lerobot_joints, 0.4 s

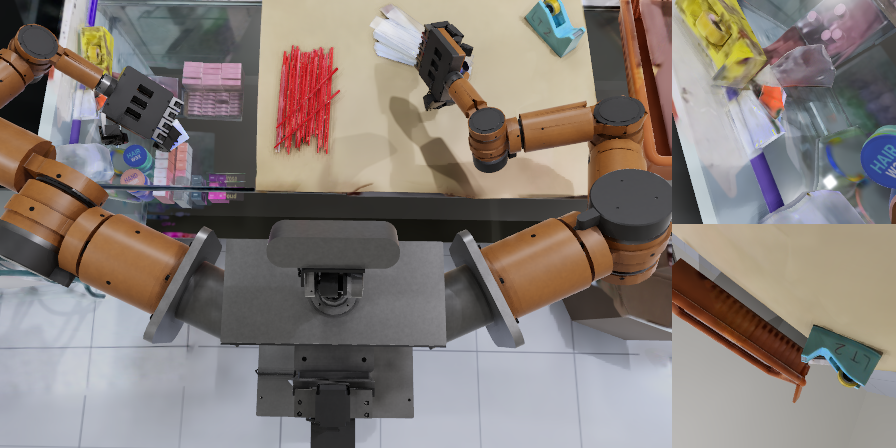R joints 152 -56 0 103 -8 -70 -155, 544 -324 76, 24 -83 -50, -97 -18 -18, 28, tips -97 -78 145, -96 -114 149, -63 -118 143, -38 -90 41, -19 -109 34. L joints -84 1 -78 94 -150 -73 -72, 344 504 58, 2 55 -83, 31 -79 -52, 70, tips -95 70 153, -115 139 152, -92 159 149, -36 90 43, -19 109 34. Camera -146 -6 1270, 22 1 -98, 1 -100 0
{"right_j1.pos": 151.6, "right_j2.pos": -56.2, "right_j3.pos": -0.5, "right_j4.pos": 103.3, "right_j5.pos": -7.9, "right_j6.pos": -69.6, "right_j7.pos": -154.9, "right_grip.pos": 18, "right_thumb_x.pos": -97.1, "right_thumb_y.pos": -77.5, "right_thumb_z.pos": 145.4, "right_index_x.pos": -95.6, "right_index_y.pos": -114.0, "right_index_z.pos": 149.2, "right_middle_x.pos": -62.8, "right_middle_y.pos": -118.3, "right_middle_z.pos": 142.6, "right_ring_x.pos": -37.8, "right_ring_y.pos": -90.1, "right_ring_z.pos": 40.6, "right_little_x.pos": -18.9, "right_little_y.pos": -109.0, "right_little_z.pos": 34.5, "left_j1.pos": -83.9, "left_j2.pos": 1.5, "left_j3.pos": -77.9, "left_j4.pos": 93.9, "left_j5.pos": -149.9, "left_j6.pos": -73.5, "left_j7.pos": -72.1, "left_grip.pos": 47, "left_thumb_x.pos": -94.7, "left_thumb_y.pos": 69.5, "left_thumb_z.pos": 152.6, "left_index_x.pos": -114.9, "left_index_y.pos": 139.4, "left_index_z.pos": 152.4, "left_middle_x.pos": -91.6, "left_middle_y.pos": 159.0, "left_middle_z.pos": 149.2, "left_ring_x.pos": -36.5, "left_ring_y.pos": 90.2, "left_ring_z.pos": 43.2, "left_little_x.pos": -18.8, "left_little_y.pos": 109.2, "left_little_z.pos": 34.0}

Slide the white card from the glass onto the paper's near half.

{"right_j1.pos": 151.6, "right_j2.pos": -56.2, "right_j3.pos": -0.5, "right_j4.pos": 103.3, "right_j5.pos": -7.9, "right_j6.pos": -69.6, "right_j7.pos": -154.9, "right_grip.pos": 17, "right_thumb_x.pos": -96.3, "right_thumb_y.pos": -77.5, "right_thumb_z.pos": 145.3, "right_index_x.pos": -95.5, "right_index_y.pos": -114.0, "right_index_z.pos": 149.5, "right_middle_x.pos": -62.7, "right_middle_y.pos": -118.1, "right_middle_z.pos": 142.6, "right_ring_x.pos": -38.0, "right_ring_y.pos": -90.3, "right_ring_z.pos": 40.3, "right_little_x.pos": -19.1, "right_little_y.pos": -109.3, "right_little_z.pos": 34.6, "left_j1.pos": -122.9, "left_j2.pos": -31.0, "left_j3.pos": -72.0, "left_j4.pos": 45.4, "left_j5.pos": -108.4, "left_j6.pos": -124.9, "left_j7.pos": -51.7, "left_grip.pos": 46, "left_thumb_x.pos": -94.7, "left_thumb_y.pos": 70.1, "left_thumb_z.pos": 152.2, "left_index_x.pos": -114.8, "left_index_y.pos": 139.4, "left_index_z.pos": 153.0, "left_middle_x.pos": -92.4, "left_middle_y.pos": 160.2, "left_middle_z.pos": 149.6, "left_ring_x.pos": -36.7, "left_ring_y.pos": 90.4, "left_ring_z.pos": 43.1, "left_little_x.pos": -18.8, "left_little_y.pos": 109.3, "left_little_z.pos": 34.2}
